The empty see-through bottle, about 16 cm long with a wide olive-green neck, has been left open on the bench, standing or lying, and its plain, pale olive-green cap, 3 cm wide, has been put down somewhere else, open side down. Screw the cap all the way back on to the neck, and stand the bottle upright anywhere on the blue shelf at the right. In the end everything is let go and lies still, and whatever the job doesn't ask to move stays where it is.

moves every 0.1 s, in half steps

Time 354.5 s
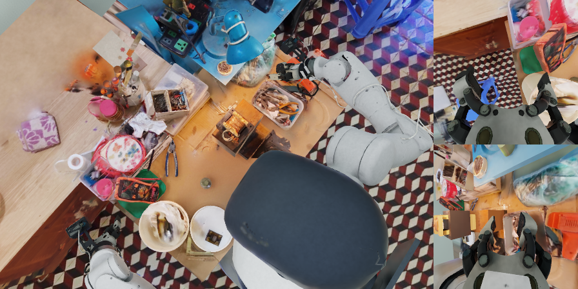C581 R552800363425564516559555560049e635740286 L401796224463581545580502561121e487753150

R488494530473522505500
R488494527475522506500
R489492528475524506500
R490492527475524506500
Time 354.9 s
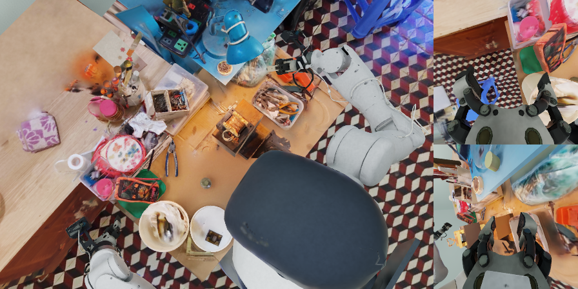C581 R550799368425564517565567536049e632743290 L401796224463581545580502561121e487753150

R492490528475524506500
R492490528475524506500
R492488531476524505500
R495486531477526506500
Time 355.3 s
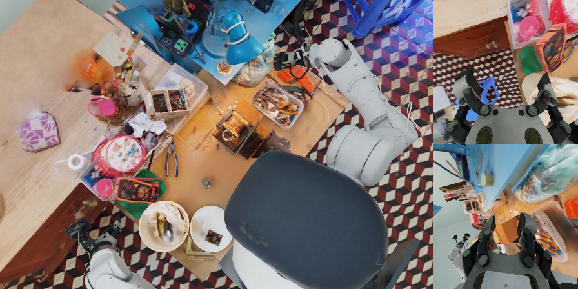C581 R548797374426565518567574510049e629745293 L401796224463581545580502561121e487753150

R495486531477526506500
R496488530475526506500
R495486528476526505500
R496484530477526506500
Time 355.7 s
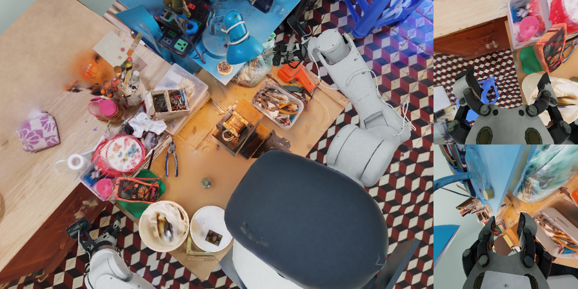C581 R548796380428566520564575483049e625747295 L401796224463581545580502561121e487753150

R496482533479528505500
R498486531477530503500
R493484530477528503500
R493484530477528503500
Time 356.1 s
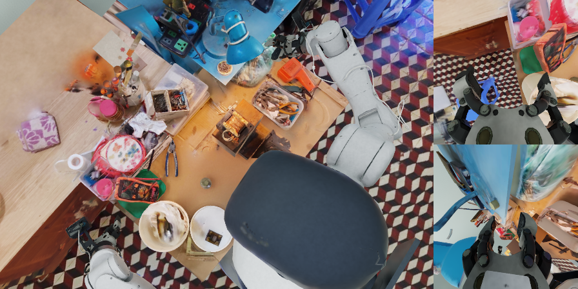C581 R548794385431569523558571460049e621749298 L401796224463581545580502561121e487753150

R490482530477528503500
R490484530477528503500
R488484527477528503500
R483484526476528502500
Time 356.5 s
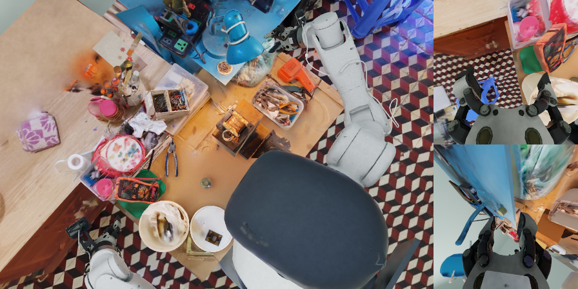C581 R547791391436573524547562437049e615751301 L401796224463581545580502561121e487753150

R476486522476526502500
R486500514469528492500e562398577
R483506506463532489500e539408572
R479508502460534489500e515428565
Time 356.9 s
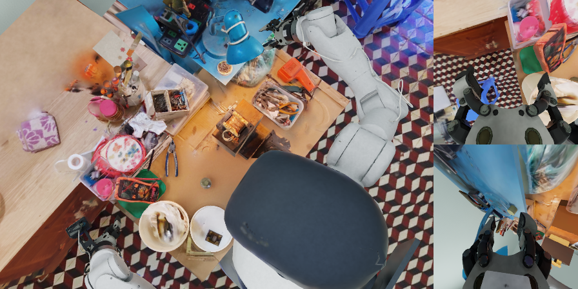C581 R542788395436573525533555424049e622740310 L401796224463581545580502561121e487753150

R476510493459534488500e496450555
R474508489460534489500e479474544
R470504488463530492500e471486536
R469500489466524495500
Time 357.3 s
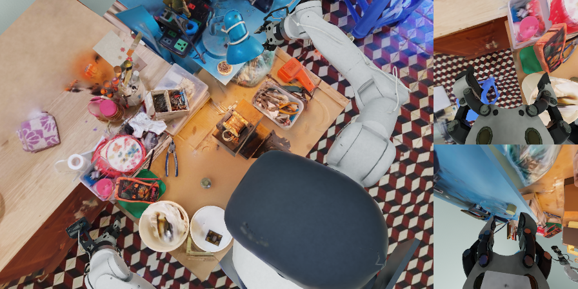C581 R536791392446583515514527405049e619734319 L401796224463581545580502561121e487753150

R474498495473520496500
R479496499480518497500e486472531
R480498497484514499500e493466530
R499500501493506496500
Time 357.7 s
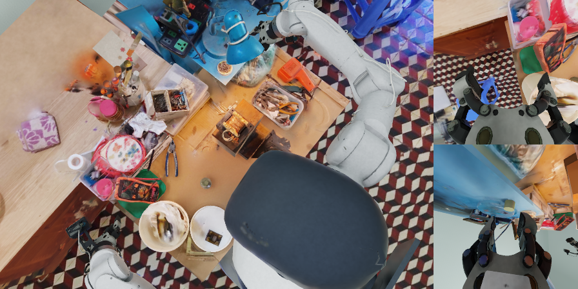C581 R532791391448585509504513401049e615731323 L401796224463581545580502561121e487753150

R497498503493504496500
R494500500489506497500
R487498499489508500500e490484516
R487502496489510500500e492484514
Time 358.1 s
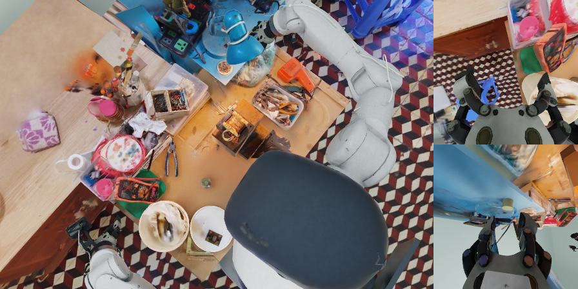C581 R530791390449586504499504400049e613729326 L401796224463581545580502561121e487753150

R493500499489508497500
R496498501493504499500
R497498503
hold
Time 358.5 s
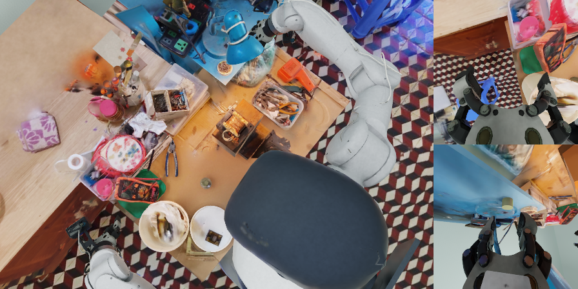C581 R530791390450587502496501400049e611729327 L401796224463581545580502561121e487753150

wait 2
R490520499
R483534497
R479534496
R487518499
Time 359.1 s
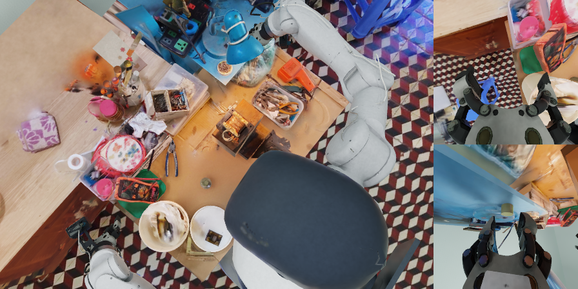C581 R527796390450587502496500400049e608731327 L401796224463581545580502561121e487753150

R489514500
R489516500e494494506
R489516497e496492507
R497512503
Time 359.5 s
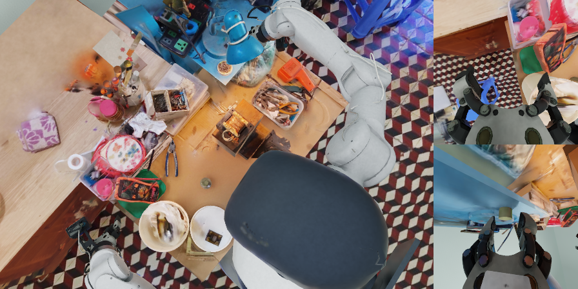C581 R525800389450587502496500400049e607732327 L401796224463581545580502561121e487753150

R497508506
R493510502
R493512499
R493510499
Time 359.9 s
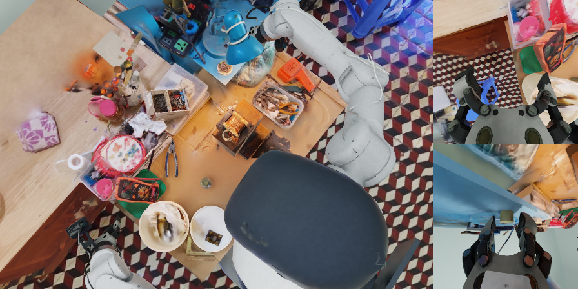C581 R525802390450587502496500400049e606732328 L401796224463581545580502561121e487753150

R494506500e499492507
R496502501501500499460e502490507
R504500504503502497460
R503498503501502499464
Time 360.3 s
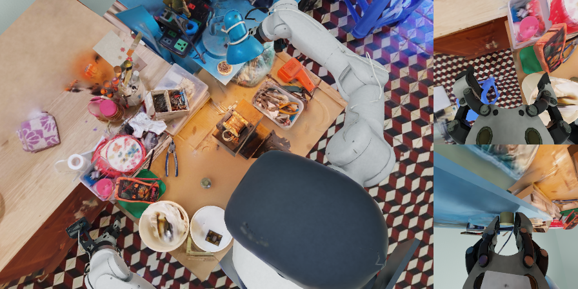C581 R524802390450587503496501400031e605731328 L401796224463581545580502561121e487753150

R501500501500500500469
R501498504500500500469
R500498503500500500469
hold
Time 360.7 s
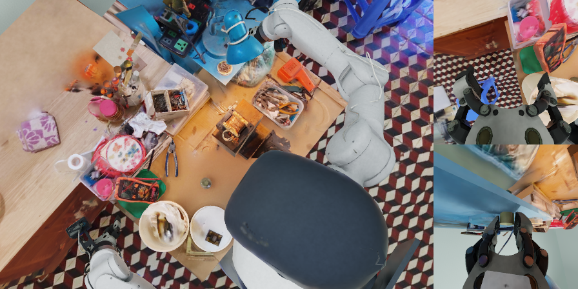C581 R524802390450587503495500400031e606731328 L401796224463581545580502561121e487753150

hold
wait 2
R521478498 L513500504499502499460
R544458498 L526498508497504497460
R554454508 L530500510499506496460
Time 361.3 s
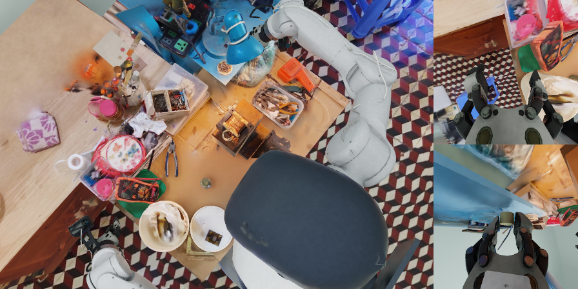C581 R528797389450586501496499400031e611727328 L404796225465582545581502559083e488753150

R560462513 L528500508499506496461
R565464516499500499490 L531500508497506497474
R562468519 L530498510499506496488
R555482492499502499490 L531500508497506494500
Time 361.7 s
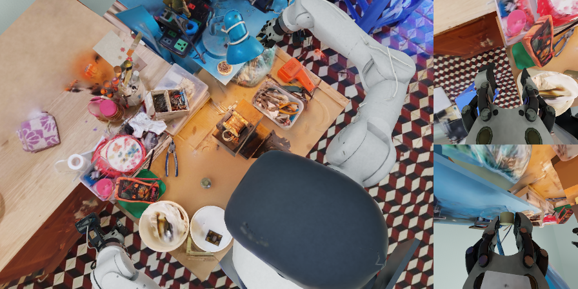C581 R539791390449586501495498400031e618716329 L410796227469584545583501556051e489753149

R549494458496502499490 L531500508497506497500e497492483
R547504451497500494490e520350520 L530500510497506497500e494490480
R540514444497498492490e461306540 L527500507497506497500
R542522434497496489490 L528498508499506496500
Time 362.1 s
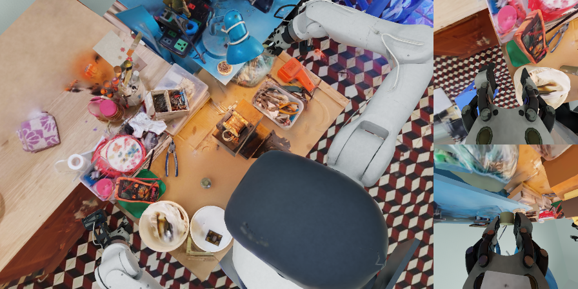C581 R543789383445584500492495400031e621692332 L414796228472585545585500553051e488752147

R540528430496494487490 L530498507499504496500
R523520430494498494490 L530498507497504497500
R510512435496500499490 L531500508499506496500e488486480
R509512436e508484491 L528500508499506496500e484482476
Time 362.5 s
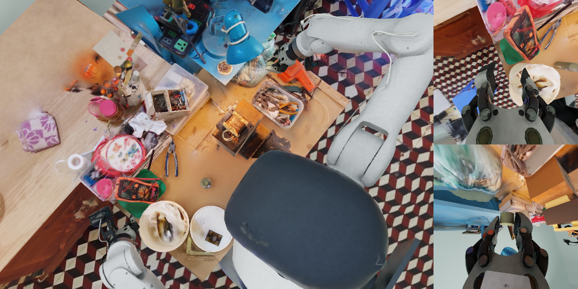C581 R549795367450587496493491401031e617680333 L421795230477586545587497550051e488751144

R508514435494498500490e513492490 L527500504496506499500
R502514429492500503490 L531498508497506497500
R502514435493500502490 L530498507499506496500
R508514435494500500490 L530498507499506496500e484484482
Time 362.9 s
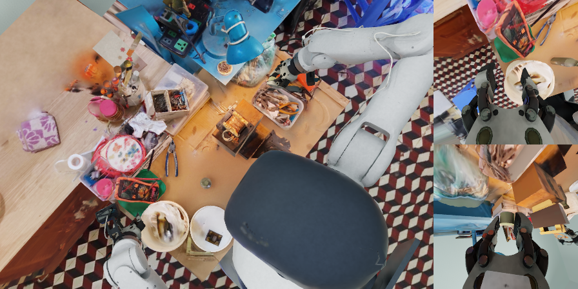C581 R551798354449586492493487401031e618679332 L427794231481587544589496546051e487750143

R505514432494502500490 L533498507496506496500e479480479
R506516433493500499490e511506494 L528496505497506497500
R503516433492500500490e514512494 L528494508500506497500
R499518432492502503490 L530496507497506497500
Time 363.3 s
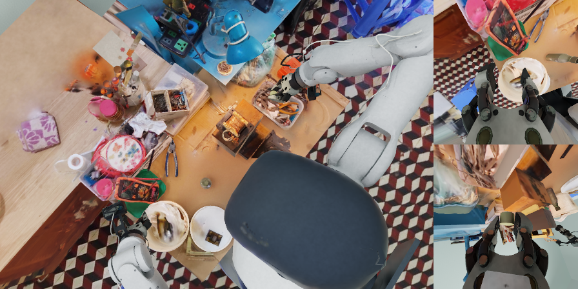C581 R552802341449585489492482402031e620679331 L433794233484589544590495543051e485748140

R499516432492502503490 L528498505497506497500e479480485
R501518431490500502490 L527496507499506496500e473474479
R500518428490500502490 L527496504497506497500
R499516429492502500490 L528494505497506497500
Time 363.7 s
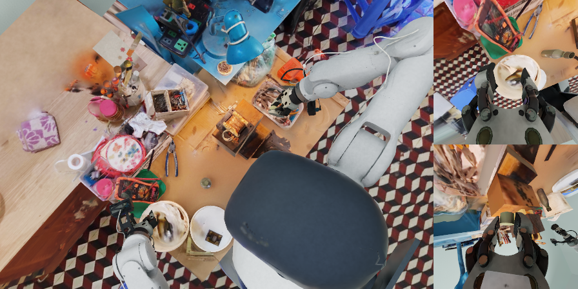C581 R552806327448584484491476403031e620682331 L439793234488590543592493539051e482744137

R498516428490502502490 L530494507497506497500
R495516425490502502490 L530494507499506496500e477478486
R495516431490502502490 L528494508e472472483
R492514428490500502490 L524494504499506499500
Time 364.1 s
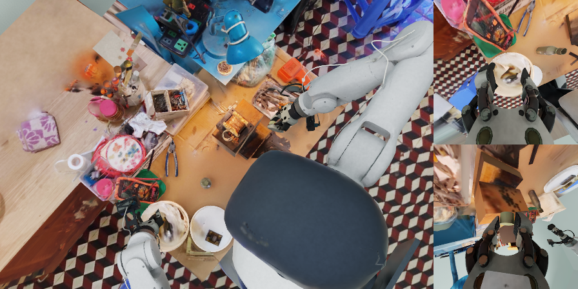C581 R551809314448583480490471405031e622687331 L444792235492590542593491537051e479742136

R491516427490502502490 L530494507499506496500
R489514428487502502490 L528494505497506497500
R485512429487502502490 L530494507500506497500e477480492
R479512430490504502490 L530494507500506497500e473474490
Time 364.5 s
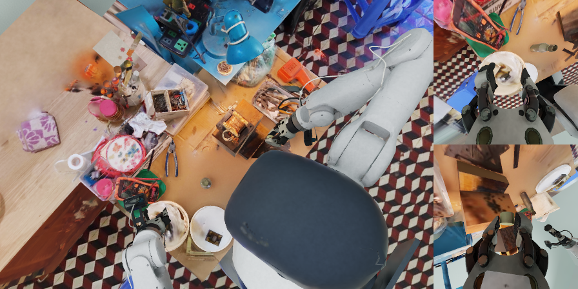C581 R548812301447581475488464407031e623695330 L450791236496591542594489533051e477740135

R478510431490504502490 L525496503497506497500
R472506431497502500490 L530496507499506496500
R467506434506502500490 L530496507500506497500
R464500431506502503490 L530496507500504497500e480482497
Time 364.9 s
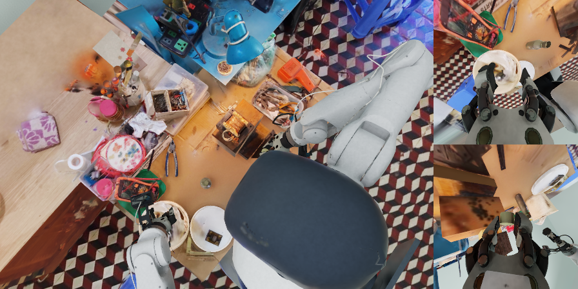C581 R543814289447582478486466407031e625706328 L456790237500591541595487530051e475739135

R458498437507502501490 L531500505499504496500e475478497
R450496440508500500490 L530500504497508497500
R444492443507500501490 L527498507499506499500
R439488451507500501490 L528498505500504497500
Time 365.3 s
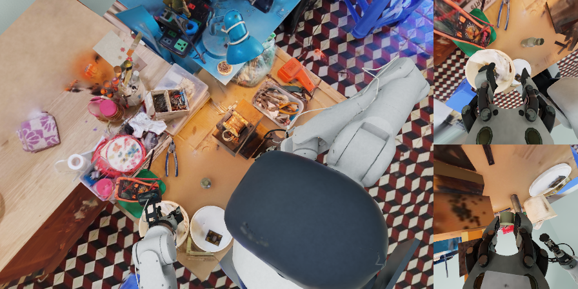C581 R535814278448584484486473405031e625721322 L462790238503592540595485526051e472736135

R432486458510500501490 L533500507499506496500e484488502
R432484464509500503490 L531502505499506496500e479484502
R429480467509500503490 L526502505500506497500
R425480477511500500490 L528504505500504497500
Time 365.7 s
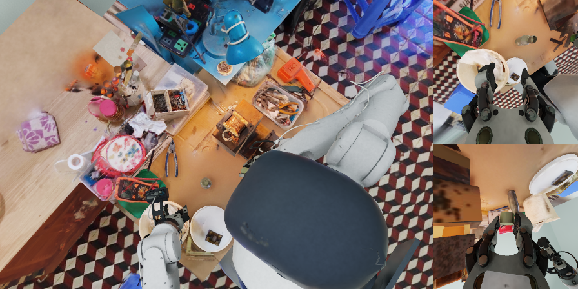C581 R525813273450586490486481403031e621734317 L467790239507592539596483523051e470735136

R426478478510500501490 L530504507500504497500
R425480480511500503490 L531504505499506496500e487494507
R425482480513498501490e436566463 L531504505499506496500e485492507
R426482481511498503490e439560460 L526504505500506497500
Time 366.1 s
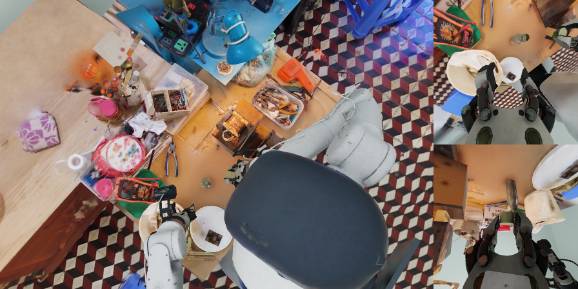C581 R509809269451587499487492401031e607749311 L474791240511592538596480520051e468735137

R426482481510500501490 L528504505500504497500
R430486483511500500490 L530504507500504497500
R436486482510500501490e437538461 L527504504499504496500e489496506
R455490486507500501490e463528461 L518504504e484490504
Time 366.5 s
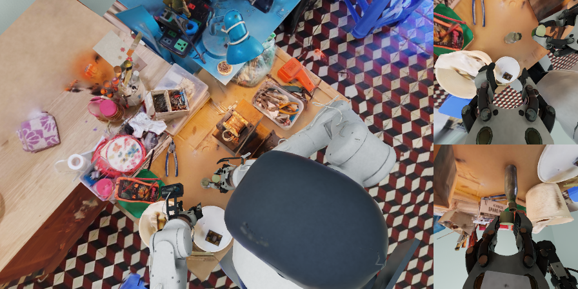C581 R497807266451587506488500401031e594756305 L479792241514592538596478517051e468736138

R467502488 L511504503500504500500
R476512493 L514504503
R477512497 L513502501500502497500
R480510500e494512475 L513500504
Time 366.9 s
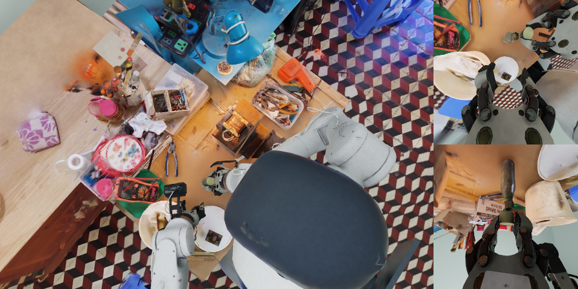C581 R493809265451587506487500401031e591759301 L481793241516591537596477516051e467735139

R483508500e497512475 L509502503
R489508497 L508502500e486488503
R487506499 L508502500500502500500e484486502
R487504502 L506502500
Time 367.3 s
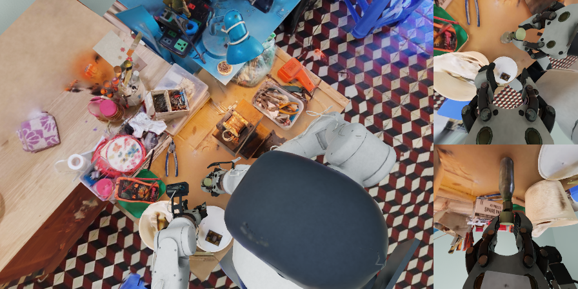C581 R490811264451587506488500401031e590760297 L483793242516591537596477515051e465734140

R487504502 L506502503501502499500
R490504502 L504500501
R493500502e501504487
R496498501e503504489
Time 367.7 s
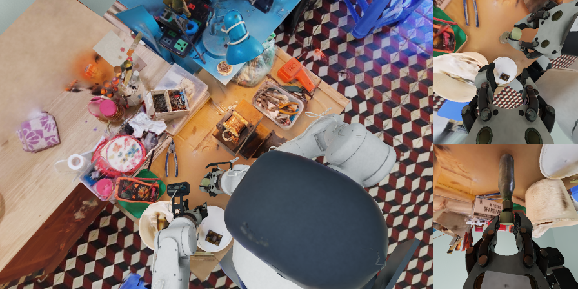C581 R489811264451587507488501401031e589761296 L484793242517591538596476514051e465734140

hold
hold
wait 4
R500504500
R499510499
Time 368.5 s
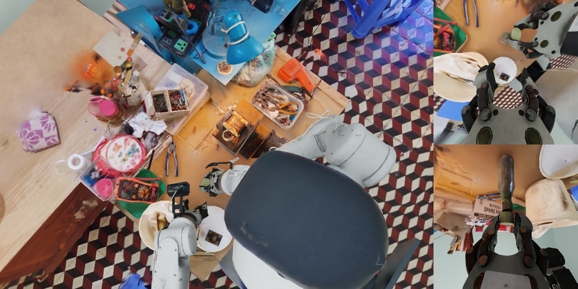C581 R489812264451587507487500401031e589761295 L484793242517591538596476514051e465734139

R499510499
R500510497
R500510497
R500508497
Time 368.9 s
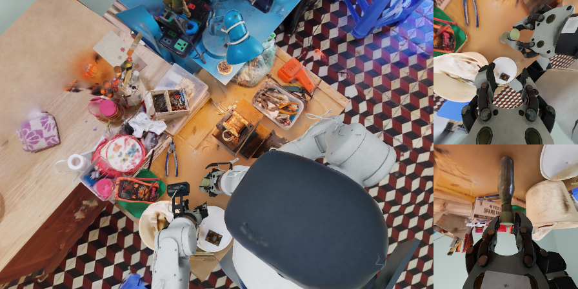C581 R489814264451587507487501401031e590762295 L484793242517591538596476514051e465734139

R499508499
R499510499
R500512500e505504486
R500512500e507504484
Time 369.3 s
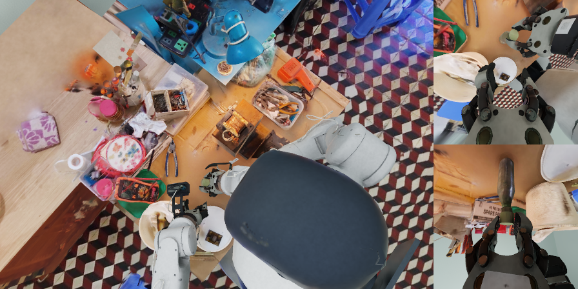C581 R488816264451587507487501401031e590762294 L484793242517591538596476514051e465734139

R501512499
R501512499
R501512499
R503516500
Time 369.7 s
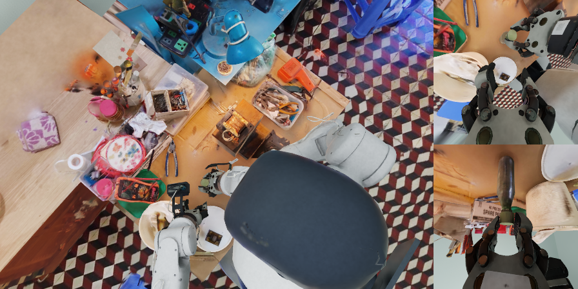C581 R488817264450586507487500401031e591762292 L484793242517591538596476514051e465734139

R500500500500500500490
R500500500
hold
hold
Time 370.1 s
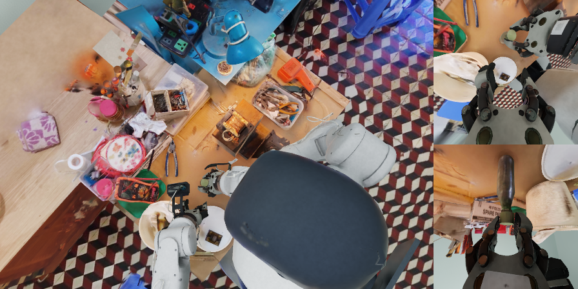C581 R487817264449586507487500401031e590762292 L484793242517591538596476514051e465734139

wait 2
R501502499500500500520
R501502499500500500520
R501502499500500500516
hold
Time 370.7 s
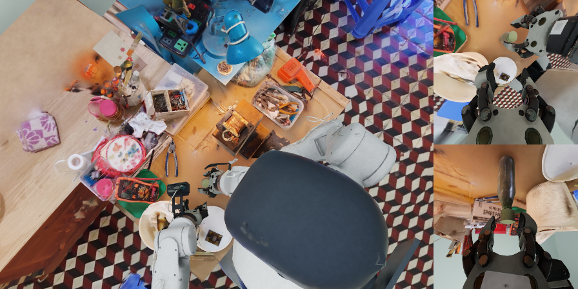C581 R487817264450586507487500401049e590762292 L484793242517591538596476514051e465734139

hold
hold
hold
R508474500499498510523
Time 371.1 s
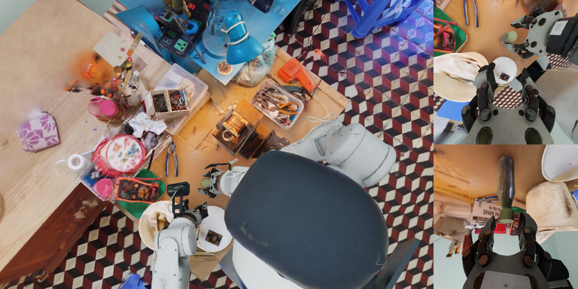C581 R487816264448585507487500401053e592762293 L484793242517591538596476514051e465734139

R518450498496496518523
R541460504496494521514
R557478508496494524500
R569496509495494523500
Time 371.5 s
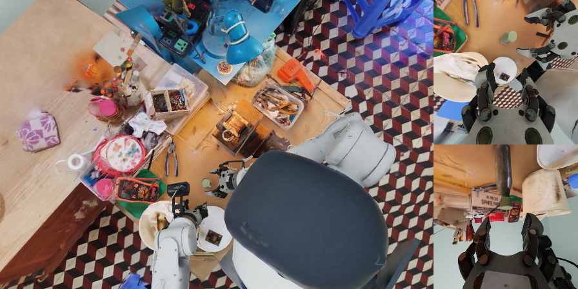C581 R494808263433574501492494401071e606756297 L484793242517591538596476514051e465734139

R572504509496494521500
R574506510496494521500
R575506509496492521500
R574508510496492521500e571436516
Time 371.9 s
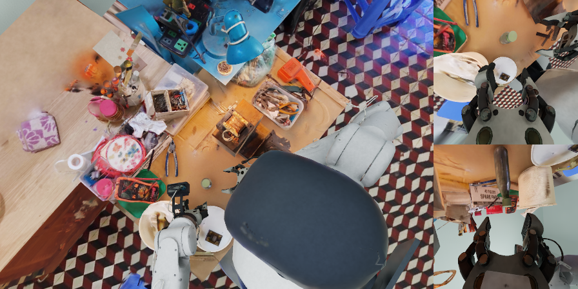C581 R507807264420560494498489401071e623745302 L484793242517591538596476514051e465734139

R574508510496492521500e558440512
R574510510496494521500
R572510509497494520500
R545510508534476514500
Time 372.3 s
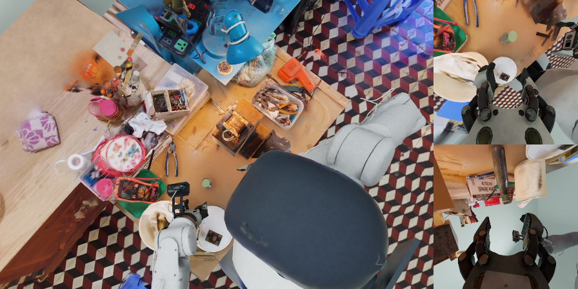C581 R519808265412546489508491401071e631735305 L484793242517591538596476514051e465734139

R520512505575460509500
R501502504585456510500
R500502503585456510500
R499500504585456510500
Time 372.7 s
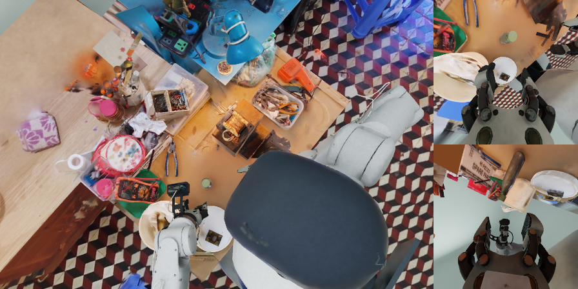C581 R520808265412546489536551422071e629734309 L484793242517591538596476514051e465734139

R499498504584456512500
R499498501584456512500e500498503
R500500503585456510500e501500499
R499500504584458512500
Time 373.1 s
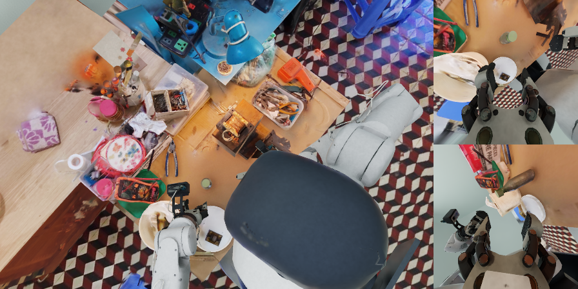C581 R520807264412545488547587484071e628734310 L484793242517591538596476514051e465734139

R496498504584458512500
R499500504584458512500
R499498504585458513500
R499500504585456513500
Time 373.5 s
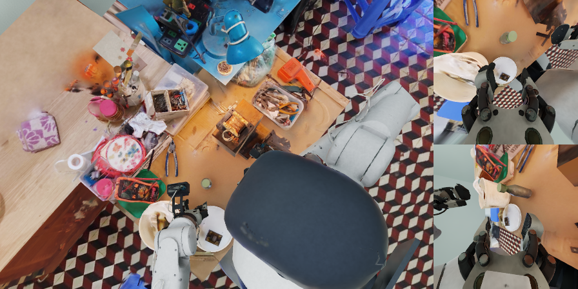C581 R520807263411545488535582545071e627734312 L484793242517591538596476514051e465734139

R499498504584456512500
R500500506585458510500
R497498503585458510500e494500506
R482516502555474518500e491524486
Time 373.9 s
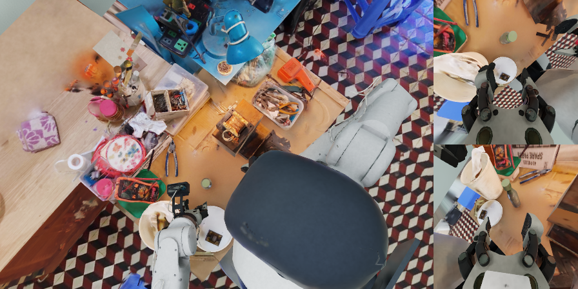C581 R520808262411544487504534594071e624735313 L484793242517591538596476514051e465734139

R466536503524492524500
R460548503517498522500
R459546499516498524500
R459546499516496524500
